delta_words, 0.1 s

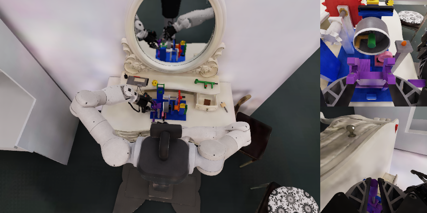R -33 1192 502, -75 44 49, -48 -88 5, 15. L -34 1163 609, 73 69 -6, -7 -1 -100, 44. Camera 1242, 1 88 47, 100 -1 0

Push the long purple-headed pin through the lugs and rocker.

R down 1 away 3 tipaway 0 close 15 L right 0 tipaway 0 close 44
